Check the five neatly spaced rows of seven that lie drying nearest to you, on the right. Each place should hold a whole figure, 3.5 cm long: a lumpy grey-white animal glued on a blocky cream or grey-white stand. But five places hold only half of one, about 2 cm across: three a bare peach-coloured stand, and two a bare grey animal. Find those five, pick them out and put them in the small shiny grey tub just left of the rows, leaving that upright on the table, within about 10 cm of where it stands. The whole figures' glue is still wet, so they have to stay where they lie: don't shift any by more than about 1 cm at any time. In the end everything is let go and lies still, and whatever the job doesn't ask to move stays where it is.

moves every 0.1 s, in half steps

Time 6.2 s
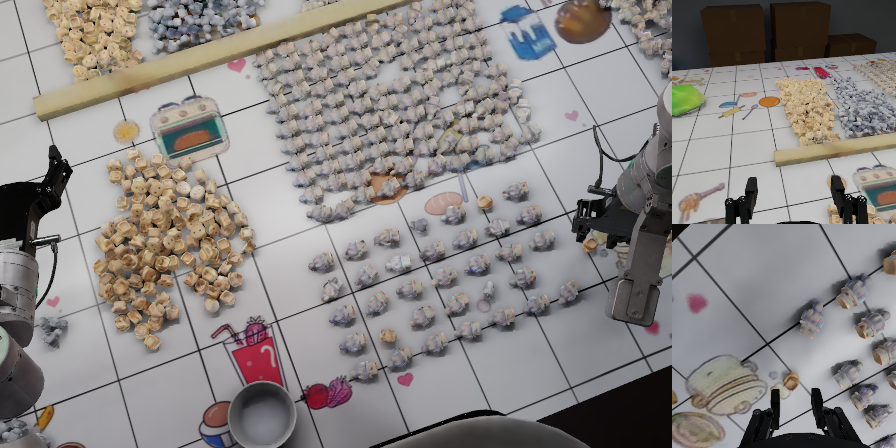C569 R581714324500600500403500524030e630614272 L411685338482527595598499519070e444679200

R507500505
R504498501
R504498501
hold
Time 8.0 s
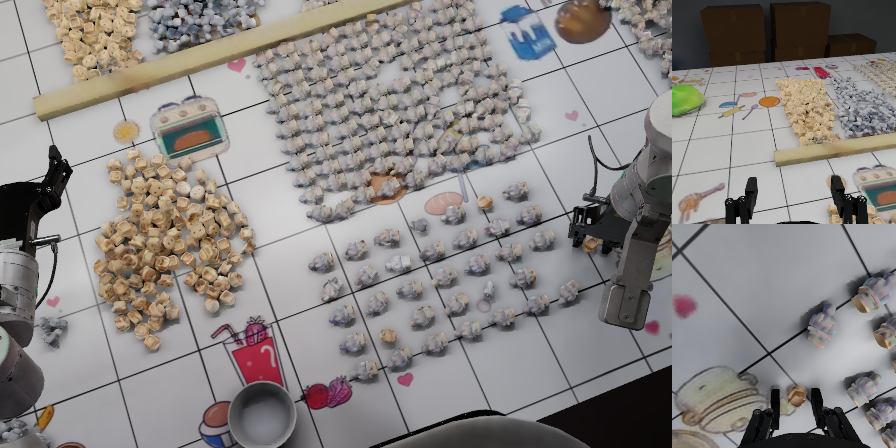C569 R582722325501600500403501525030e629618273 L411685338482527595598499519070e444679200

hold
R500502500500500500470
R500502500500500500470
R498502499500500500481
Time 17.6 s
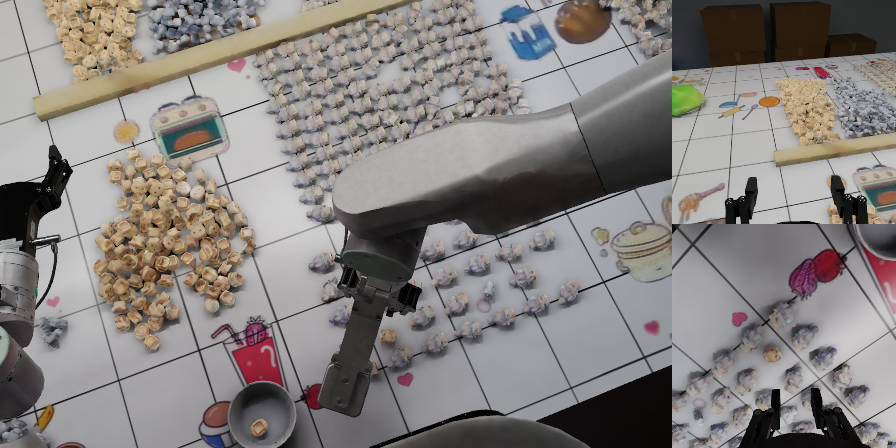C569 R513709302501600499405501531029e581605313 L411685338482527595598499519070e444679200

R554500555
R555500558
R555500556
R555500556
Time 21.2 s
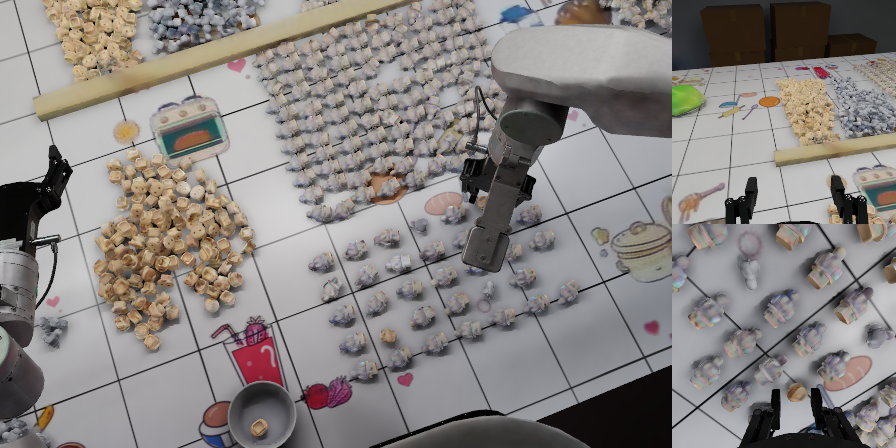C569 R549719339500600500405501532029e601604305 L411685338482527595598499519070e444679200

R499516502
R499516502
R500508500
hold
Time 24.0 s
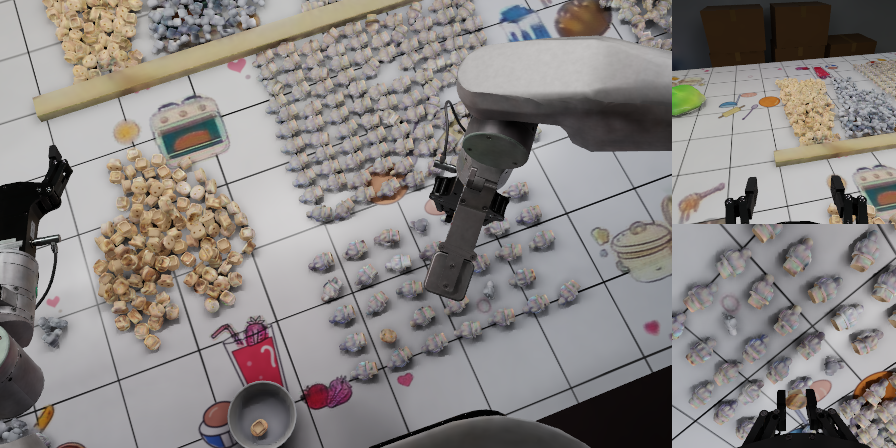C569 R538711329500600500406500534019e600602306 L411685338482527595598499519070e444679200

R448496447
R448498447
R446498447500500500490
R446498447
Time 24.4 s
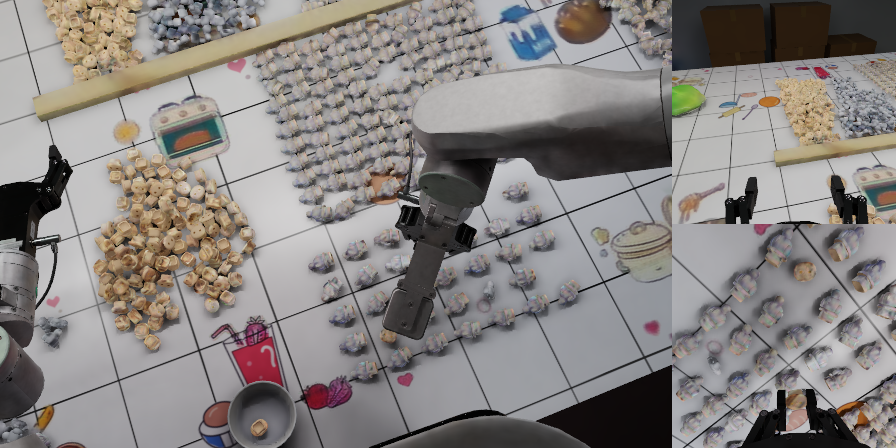C569 R527710318500600501406500535019e593603309 L411685338482527595598499519070e444679200

R446498445
R448498447
R448500447
R446500447
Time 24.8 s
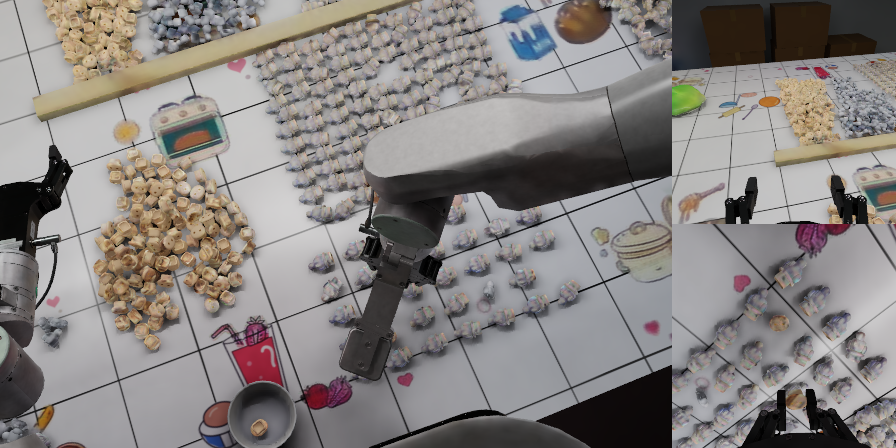C569 R516709308500600501406500535019e585604312 L411685338482527595598499519070e444679200

R446500445498500499490
R446500445
R448500445
R446502445
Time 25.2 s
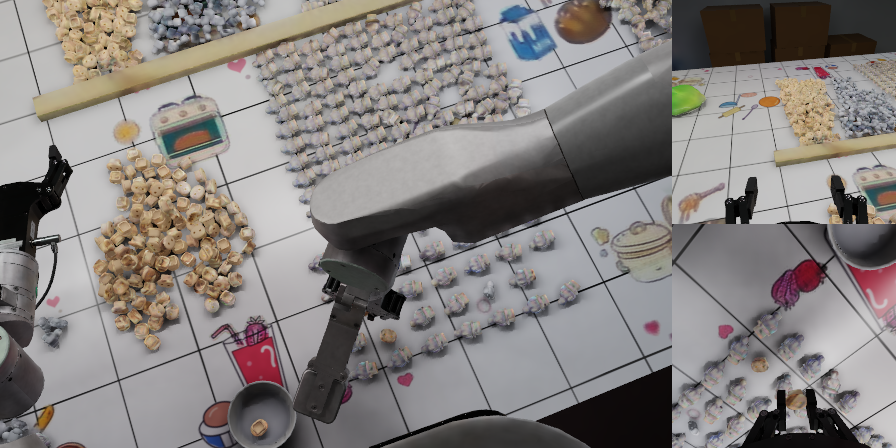C569 R507709300501600501407500536019e576607314 L411685338482527595598499519070e444679200

R446502445
R446502447
R448504447
R446504447499500502490
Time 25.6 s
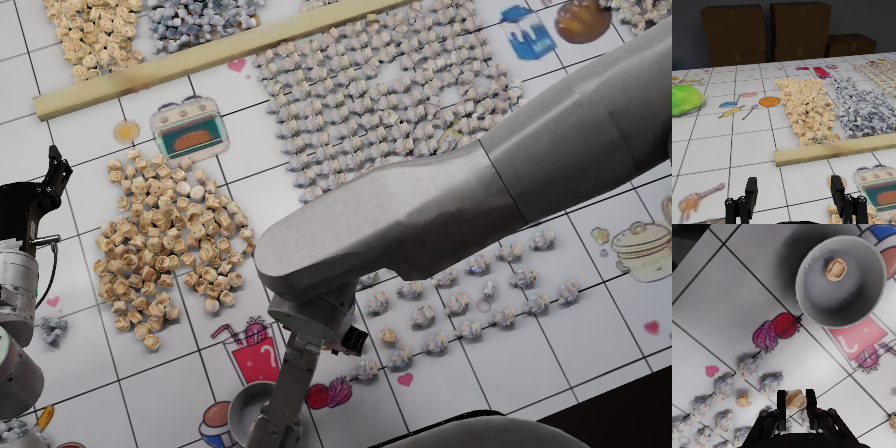C569 R495709288500600500407500536019e562611315 L411685338482527595598499519070e444679200

R448506447
R446506447
R451508451
R457510455
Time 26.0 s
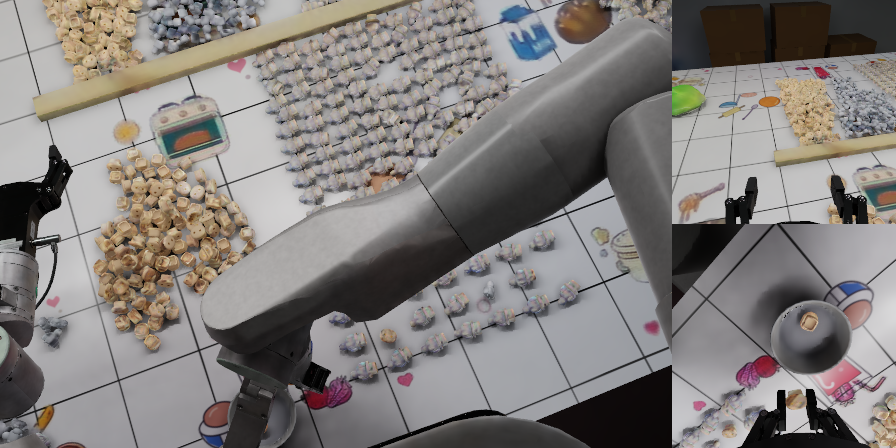C569 R487710280500600500407500536019e552615313 L411685338482527595598499519070e444679200

R466510465
R480506479
R487508484500502500490
R486512486
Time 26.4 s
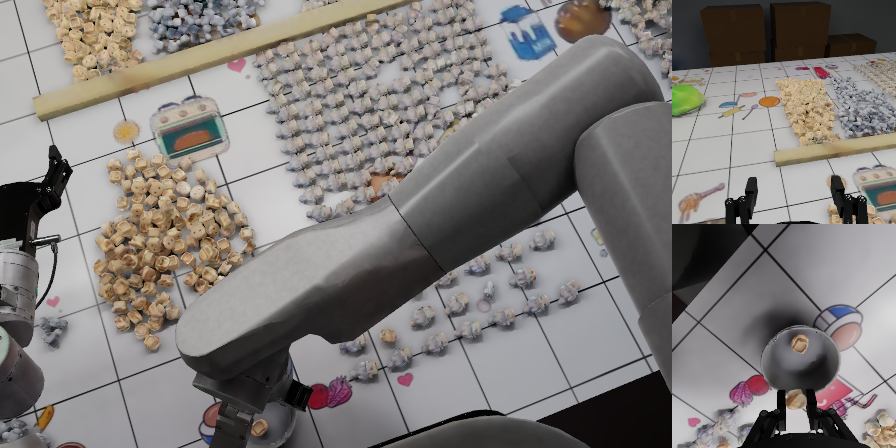C569 R482712275500600500407500537019e546618311 L411685338482527595598499519070e444679200

R485514483
R488512487
R491510490
R496512494
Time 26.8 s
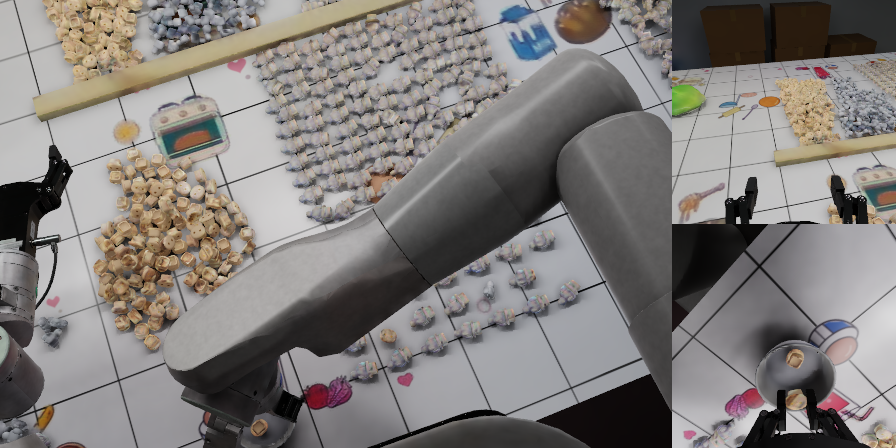C569 R479713273500600500407500537019e543620310 L411685338482527595598499519070e444679200

R499516497
R500518500
R500514500
R501508498
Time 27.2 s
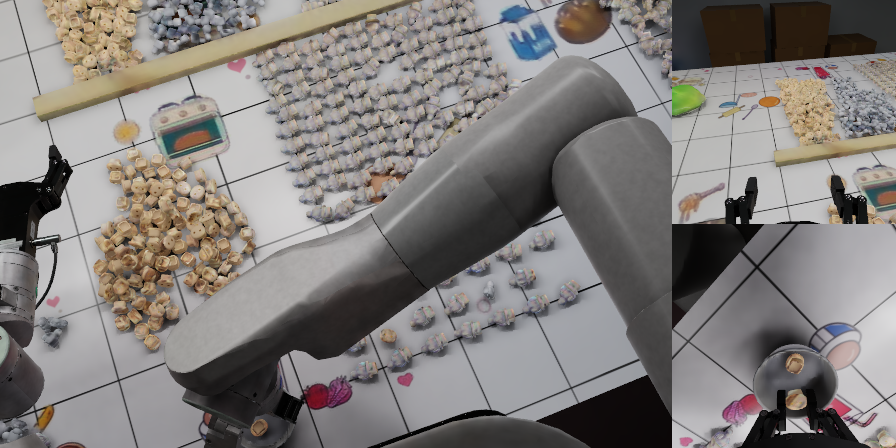C569 R479716273500600500407500537019e543621310 L411685338482527595598499519070e444679200

R501506498
hold
hold
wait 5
R500500500500500500514
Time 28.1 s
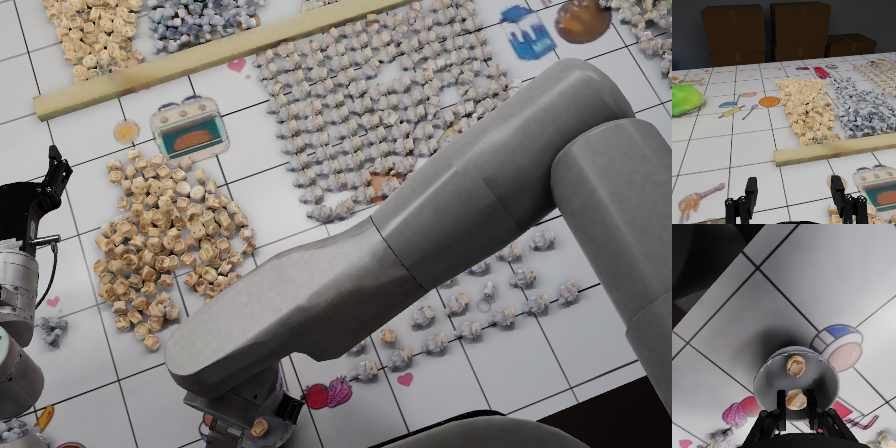C569 R480716273500600500407500537019e543621309 L411685338482527595598499519070e444679200

R500500500500500500513
R500500500500500500510
hold
hold
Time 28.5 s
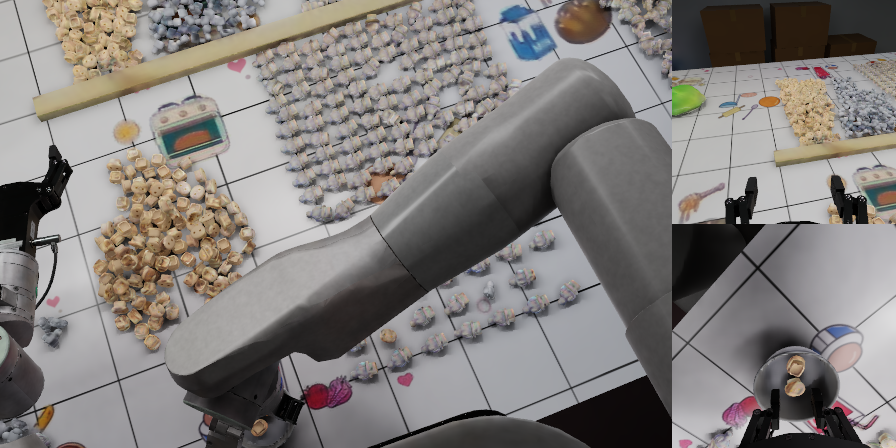C569 R480716273500600500407500537030e543621310 L411685338482527595598499519070e444679200

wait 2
R500488500
R500476500
R517470511
R536470523
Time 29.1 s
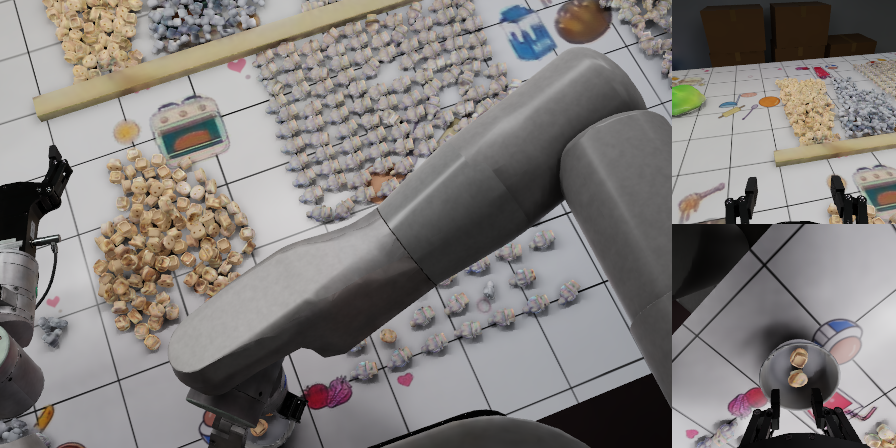C569 R482712273500600500407500536030e545619311 L411685338482527595598499519070e444679200

R554476532
R561480537
R566488539501504498500
R566490539
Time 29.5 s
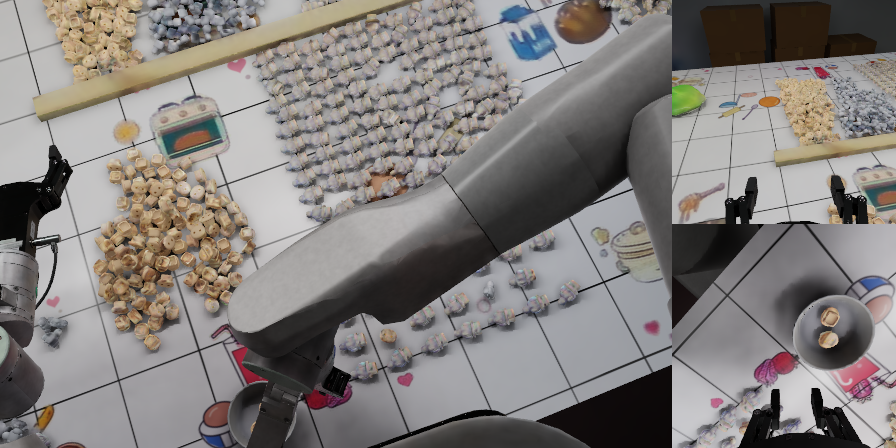C569 R492710279500600500407500537030e556615314 L411685338482527595598499519070e444679200

R566492539
R568494540
R568496540
R567496537500504500500
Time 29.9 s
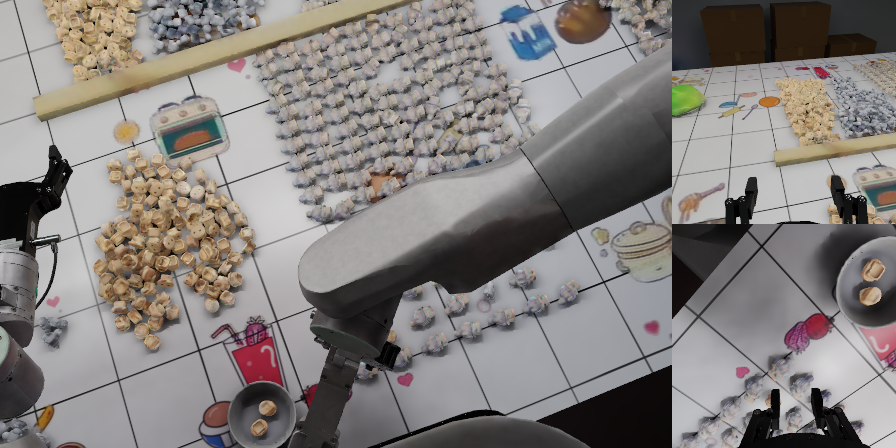C569 R507709287500600500407501537030e572610314 L411685338482527595598499519070e444679200

R567496537
R567496537
R567498537
R566498539
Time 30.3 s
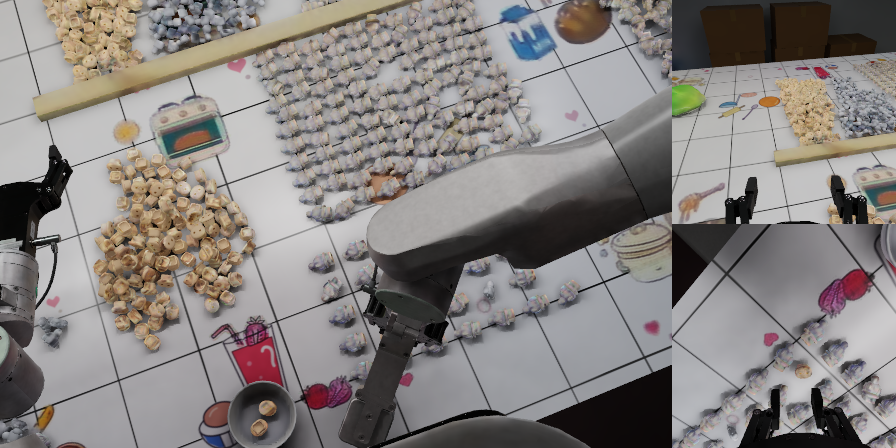C569 R520709293500600500407501538030e587606311 L411685338482527595598499519070e444679200

R569500538500504500500
R566500539
R567502537
R565504536502506501500
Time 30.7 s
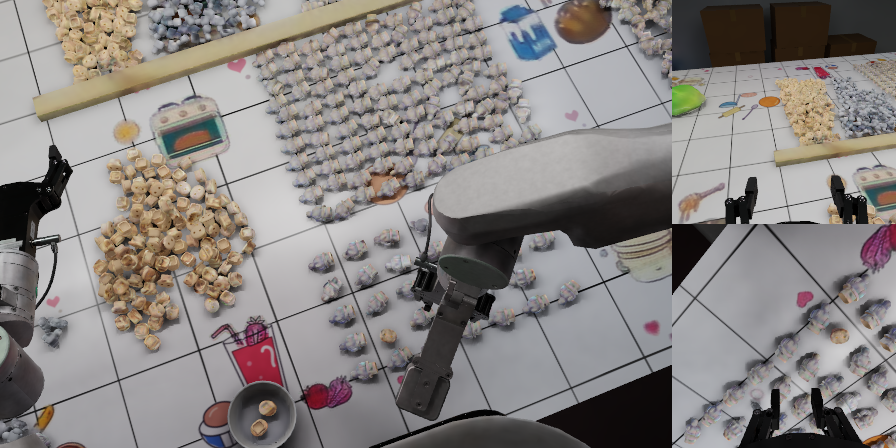C569 R532709300500600499408501538030e599603306 L411685338482527595598499519070e444679200

R541502522
R533502519
R536504523
R541506522
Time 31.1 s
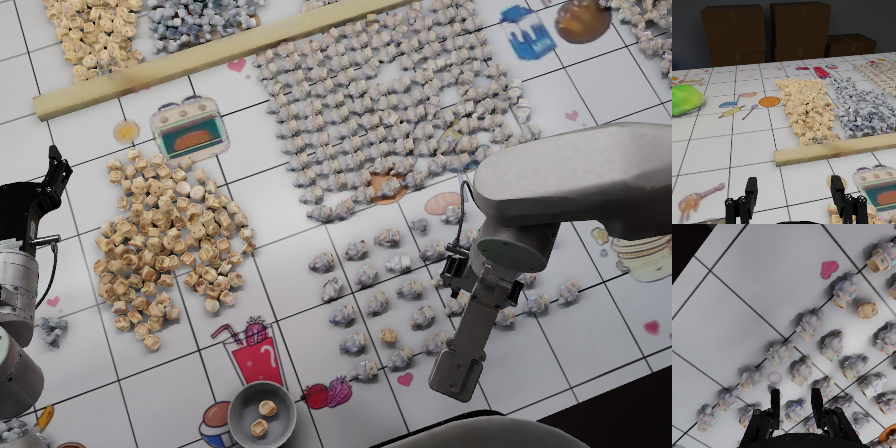C569 R541711304500600500408500540030e607602301 L411685338482527595598499519070e444679200

R524502516e528510479
R519504512e522514483
R519510507
R519510507
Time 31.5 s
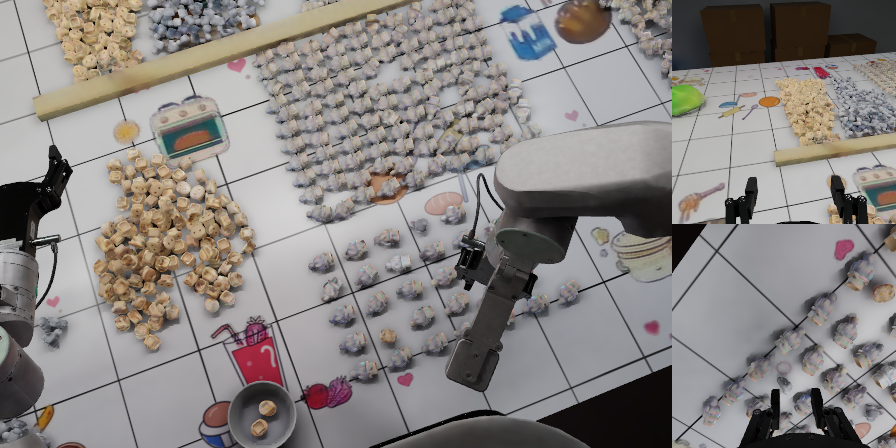C569 R545712307500600500408500540030e611603298 L411685338482527595598499519070e444679200

R514508508
R512508507
R515508506
R515508506
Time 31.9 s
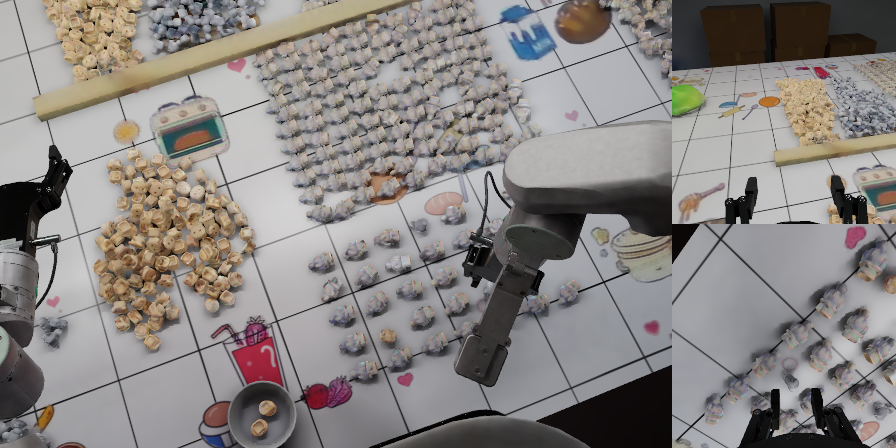C569 R547714308500600500408500540030e612603297 L411685338482527595598499519070e444679200

R513506505
R507502503
hold
hold
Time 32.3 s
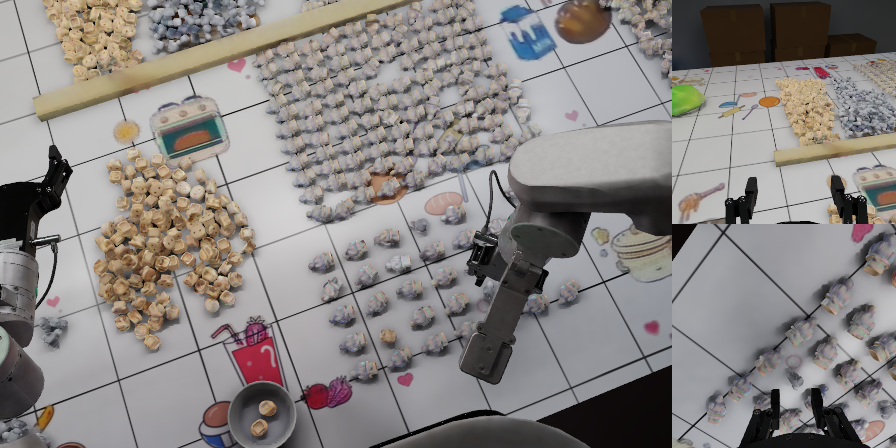C569 R548714309500600500408500540030e612603297 L411685338482527595598499519070e444679200

hold
R500512500
R499522502
R500520500
R501516498
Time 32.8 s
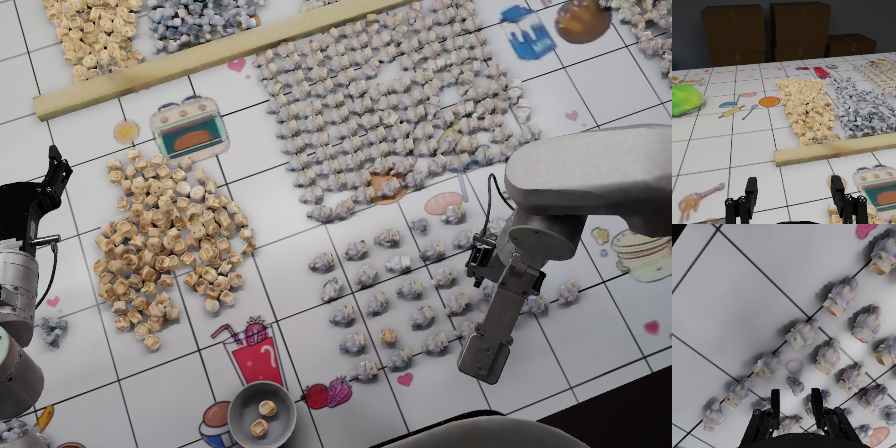C569 R548717309500600500409500541030e612604298 L411685338482527595598499519070e444679200

R500516500
R501516498
R501516498e500516500
R501516498e500518500
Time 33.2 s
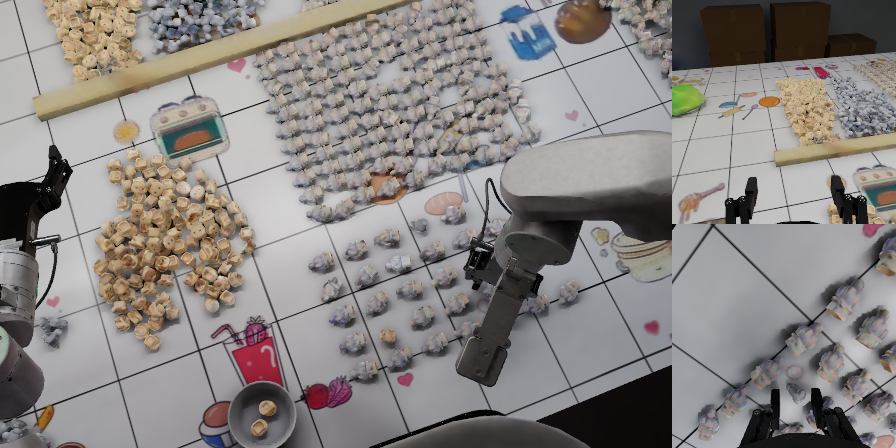C569 R548720309500600501408500540030e611606298 L411685338482527595598499519070e444679200

R499516497
R498510499
hold
hold
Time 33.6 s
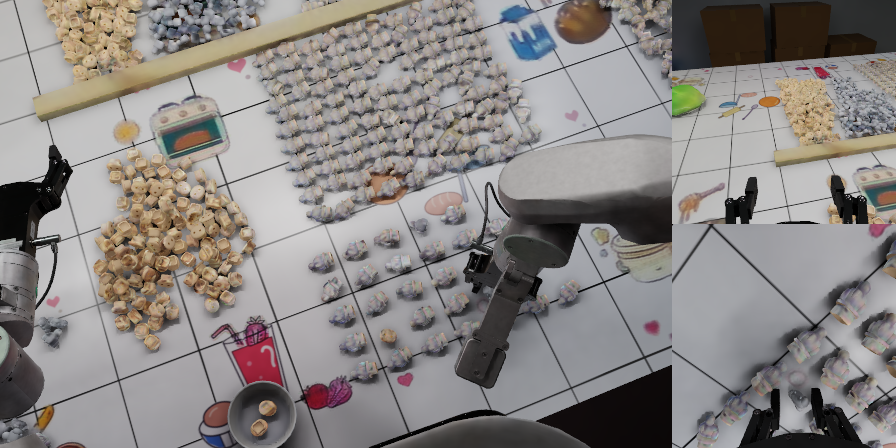C569 R549722309500600500409500541030e610608299 L411685338482527595598499519070e444679200

hold
R497498501500500500469
R500498500500500500469
R500500500500502500481
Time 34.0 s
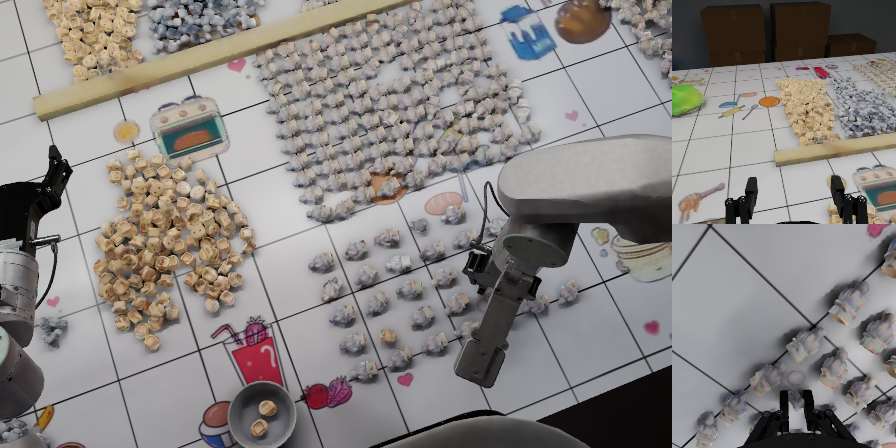C569 R548722309500600500409500541014e610608299 L411685338482527595598499519070e444679200

R500500500500502500486
R500500500500500500486
R500500500500500500486
R500484500
R500468500
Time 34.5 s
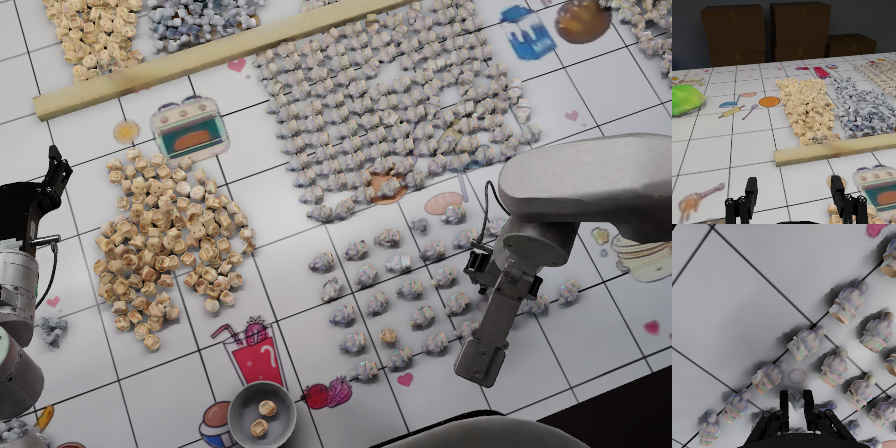C569 R549720308501600500409501541014e611607298 L411685338482527595598499519070e444679200

R497456501
R497452503
R497468503
R499488504
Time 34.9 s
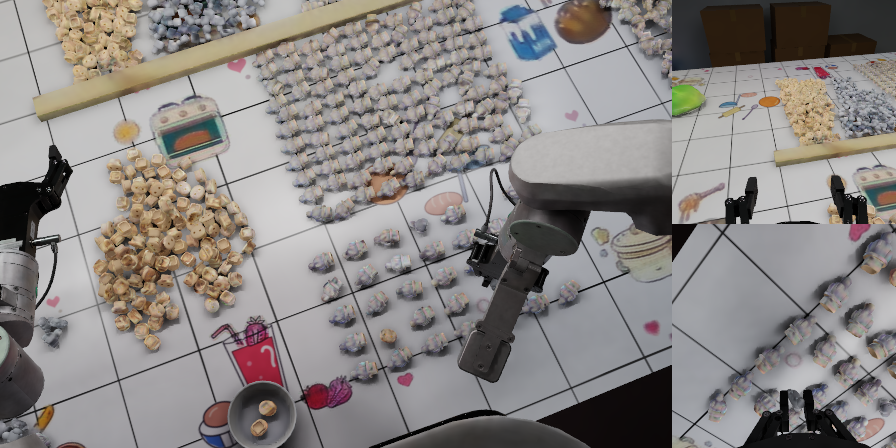C569 R548713309500600500409500541014e613605296 L411685338482527595598499519070e444679200

hold
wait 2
R479496488
R457492477
R440490468
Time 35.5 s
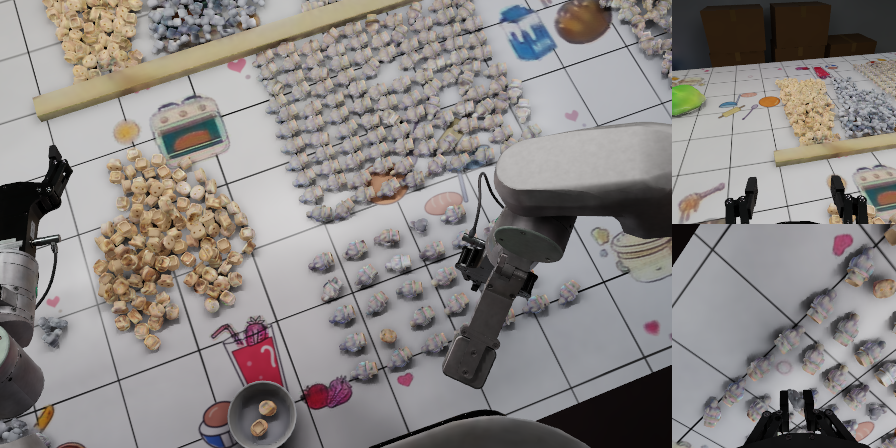C569 R545713307500600500409500542014e611605298 L411685338482527595598499519070e444679200

R437492464
R435494462
R438496461
R436496460
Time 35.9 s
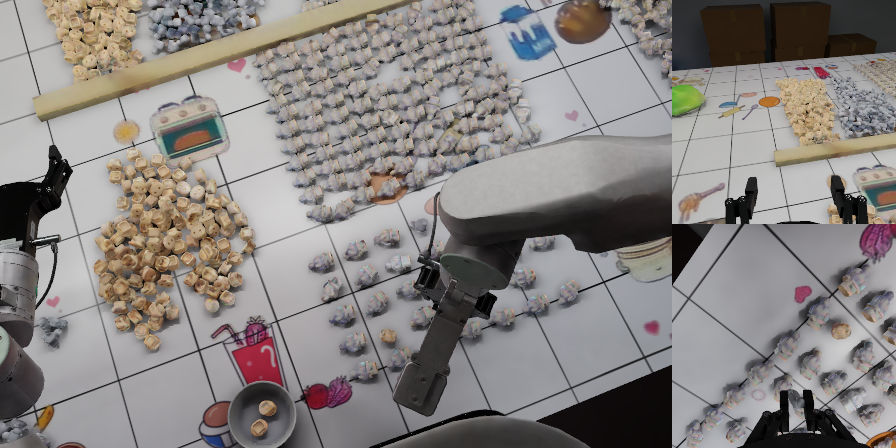C569 R531711300500600501409500542014e600607306 L411685338482527595598499519070e444679200

R435496462
R435496462
R435496462
R435496462
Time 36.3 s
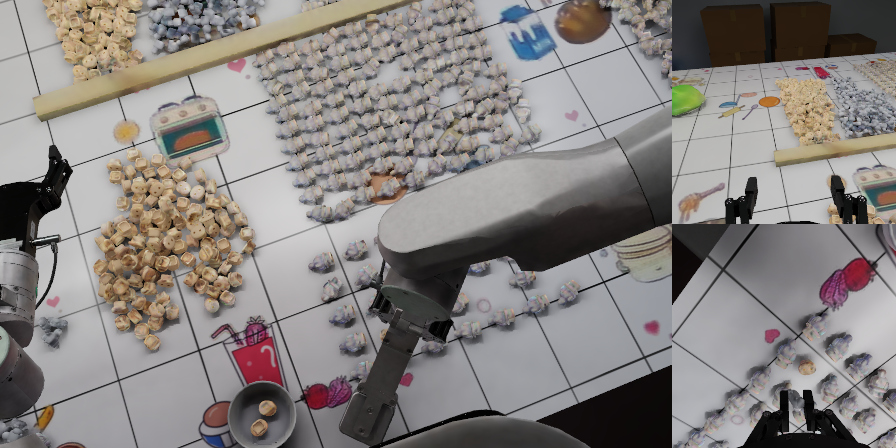C569 R518710293500600500409500542014e587611311 L411685338482527595598499519070e444679200

R435498464
R435498464
R435498462
R435500462
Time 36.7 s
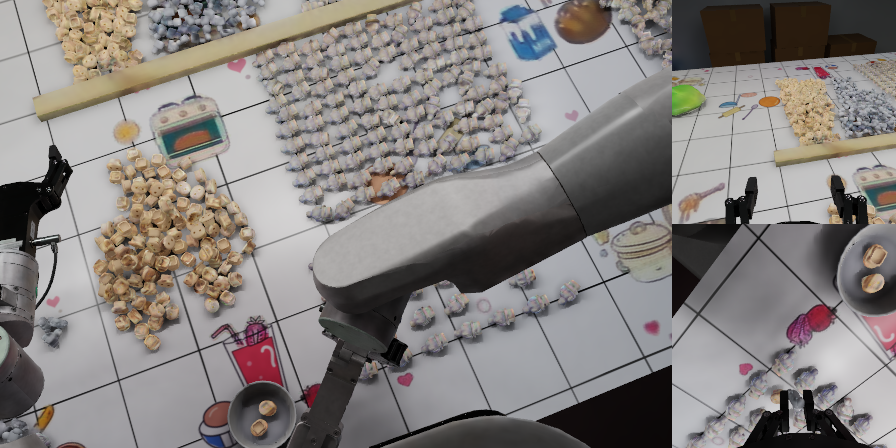C569 R506709286500600500409500542014e573614314 L411685338482527595598499519070e444679200

R435502462
R435502462
R438502461e422504497
R437502463e421502493
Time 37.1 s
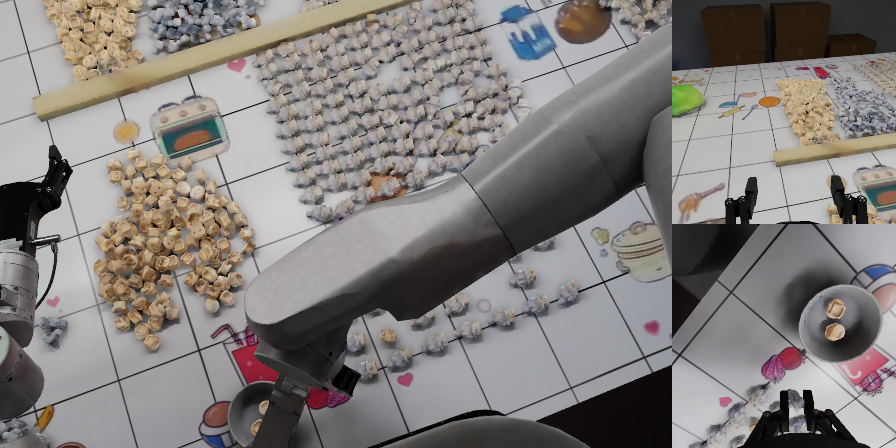C569 R493710279500600499409501542013e559617313 L411685338482527595598499519070e444679200

R435502468
R459502480
R466506476
R466508478
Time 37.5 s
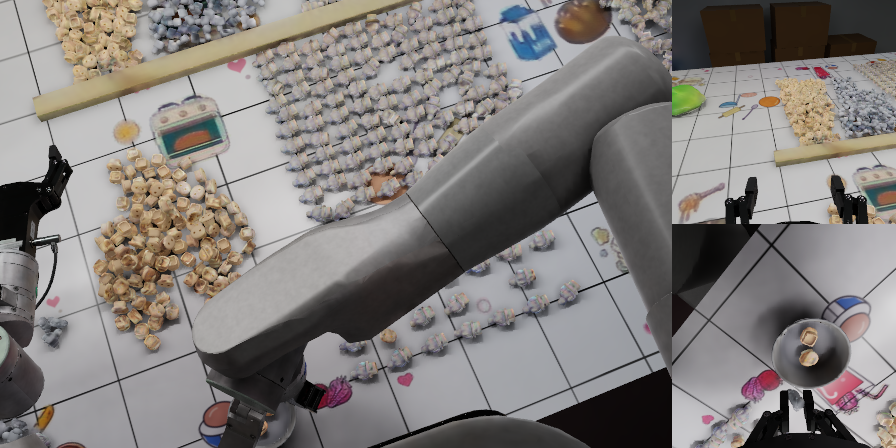C569 R484710275500600500409500541013e549619312 L411685338482527595598499519070e444679200

R463506475
R476504484
R483508489
R485512490
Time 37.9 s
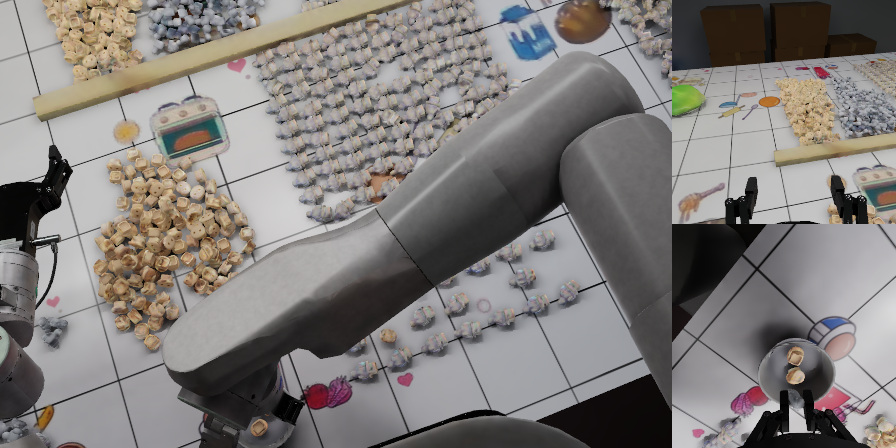C569 R480711272500600500409500541013e544620310 L411685338482527595598499519070e444679200

R485512488
R487512489e481500493
R490510492
R494512498
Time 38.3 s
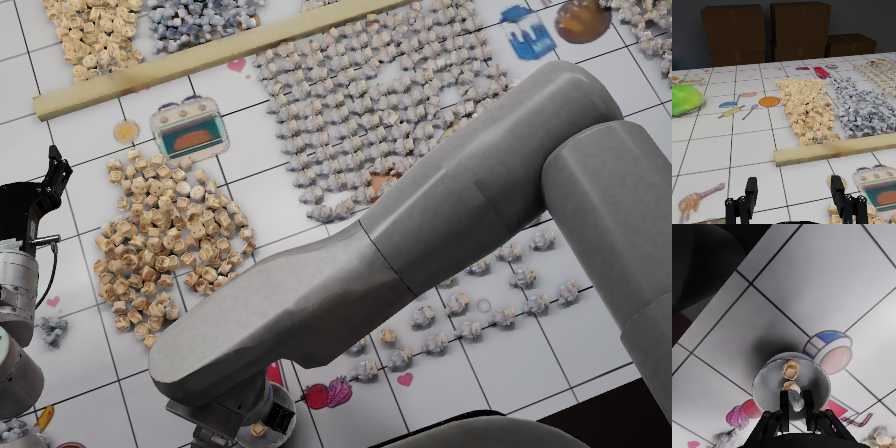C569 R477714270500600500409500541013e541621309 L411685338482527595598499519070e444679200

R497514501
R501516498
R501510498
R501504498
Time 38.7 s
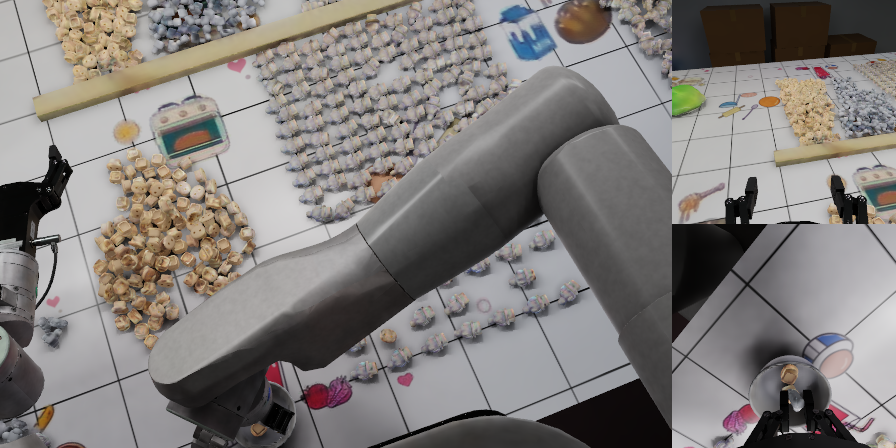C569 R477715271500600500409500541013e540622308 L411685338482527595598499519070e444679200

hold
hold
R500502500500500500521
R500500500500500500521
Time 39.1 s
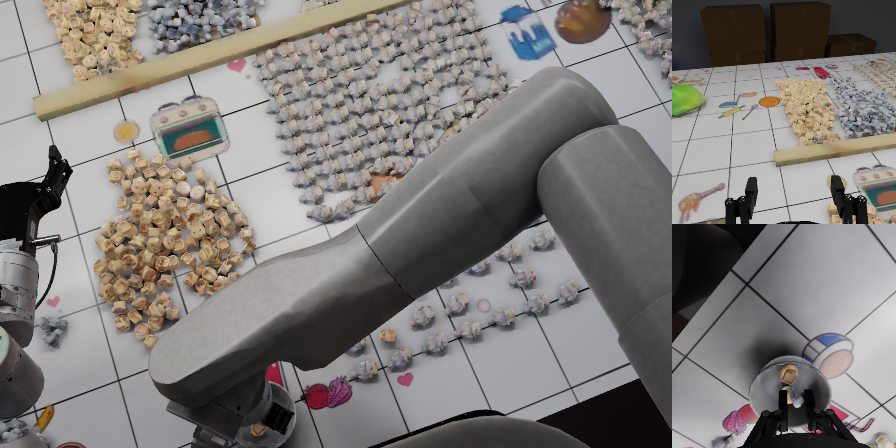C569 R477716271500600500409500541016e540622308 L411685338482527595598499519070e444679200

R501500498500500500517
hold
hold
hold
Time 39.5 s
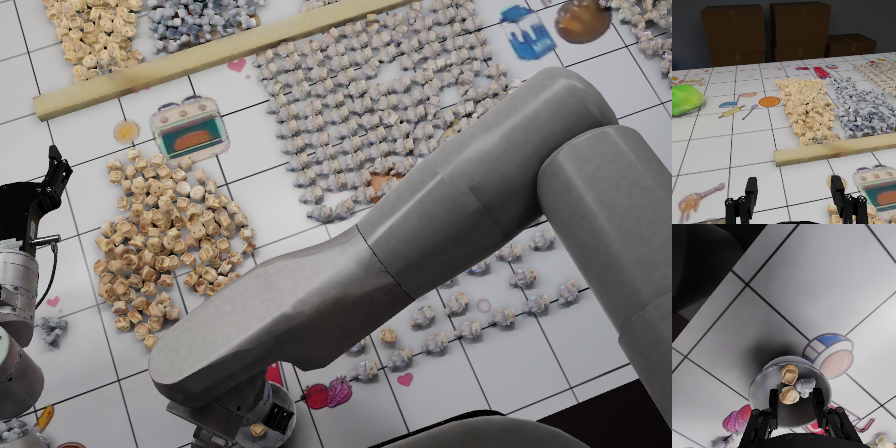C569 R477716271500600500409500541032e540622308 L411685338482527595598499519070e444679200

hold
R500492500
R500484500
R511476517
R522472532
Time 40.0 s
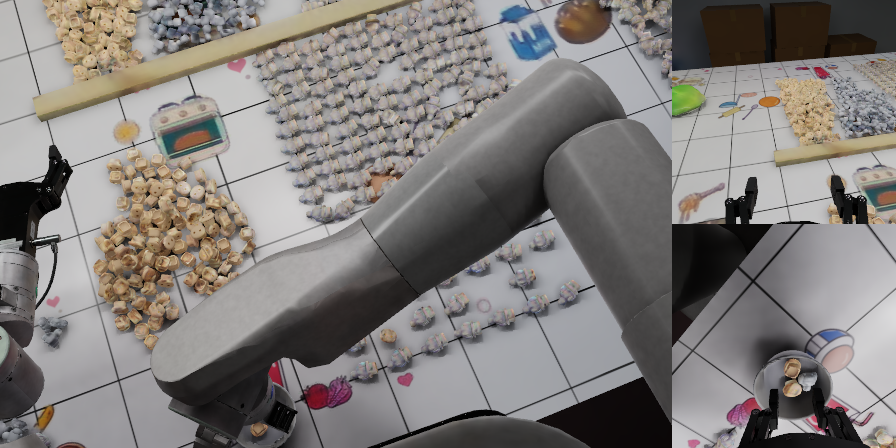C569 R479713272500600500409500541032e542620309 L411685338482527595598499519070e444679200

R534476550
R539482554
R543488560
R544490558
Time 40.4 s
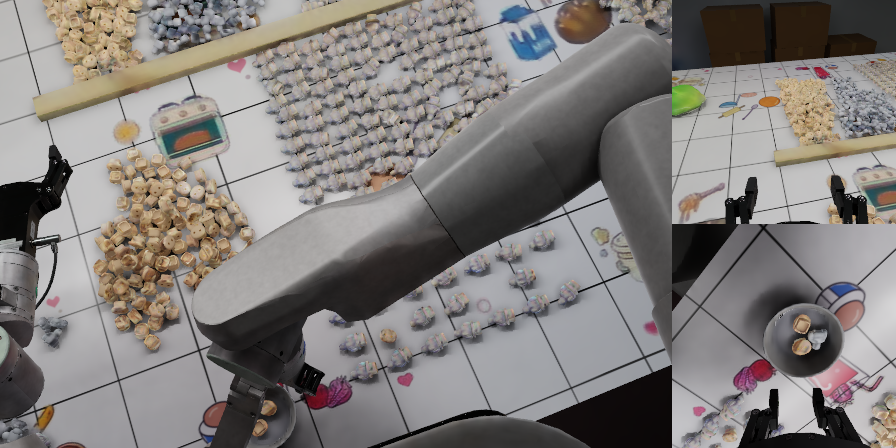C569 R486710281500600499409500540032e552615313 L411685338482527595598499519070e444679200

R546492559
R546494559
R546494559
R546494559
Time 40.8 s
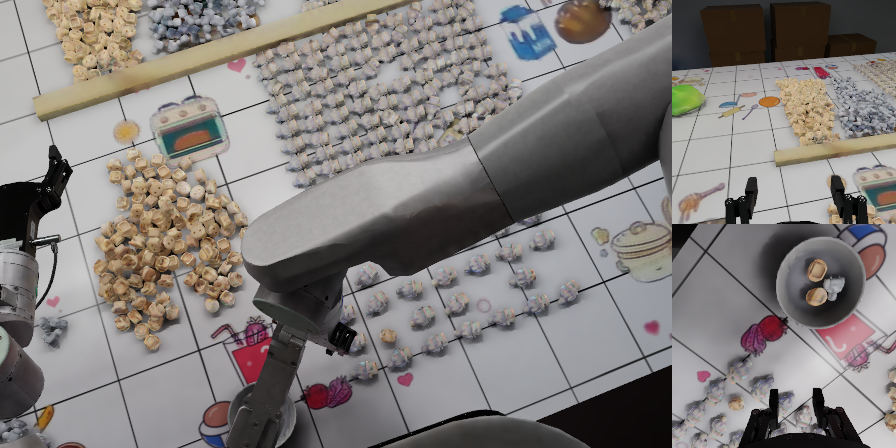C569 R495709292500600500409500540032e563611315 L411685338482527595598499519070e444679200

R546496559
R546498559
R546498559e546472499
R546498559e545472496
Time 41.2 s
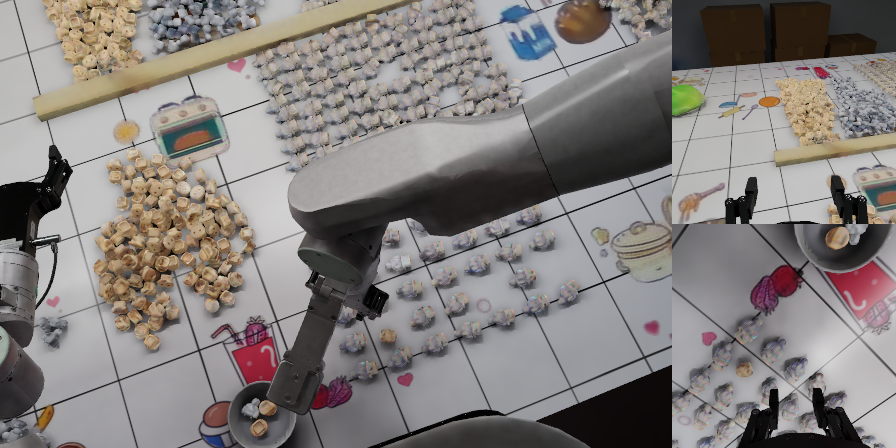C569 R503709301500600499408501540032e572608315 L411685338482527595598499519070e444679200

R544498562
R542498562
R545500561
R546500559
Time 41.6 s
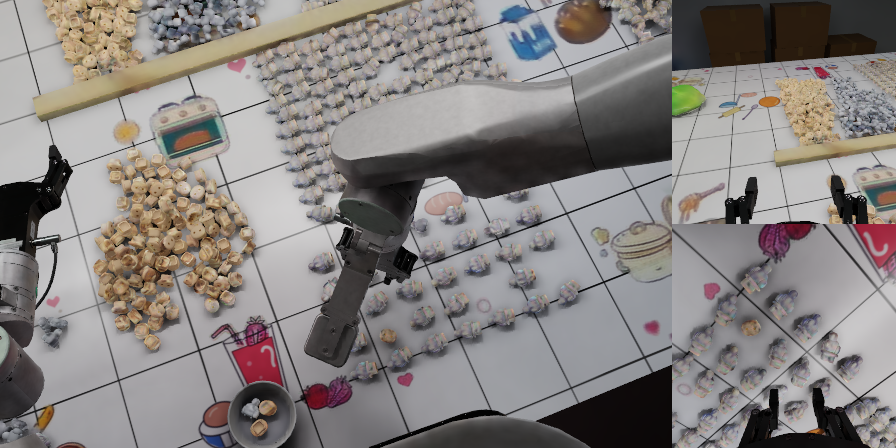C569 R512709313500600499408500540032e581604313 L411685338482527595598499519070e444679200

R546504559
R544504558
R529502537
R524502533
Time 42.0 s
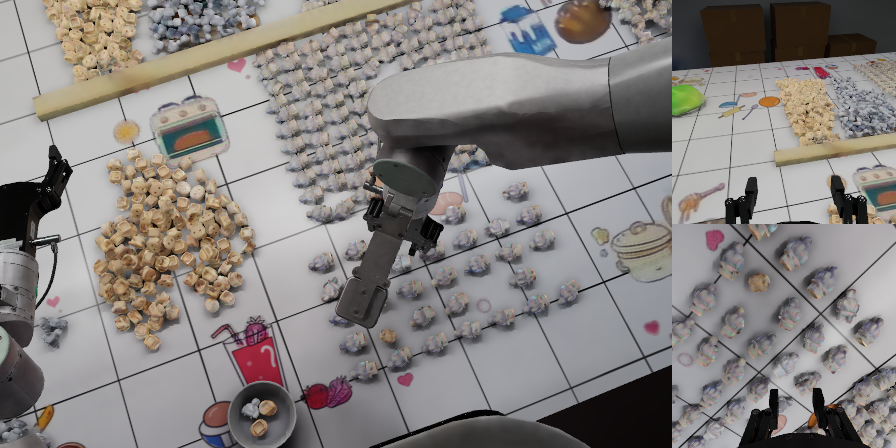C569 R519710321500600500409500541032e586603312 L411685338482527595598499519070e444679200

R526504534
R529504537
R518502524
R514504520
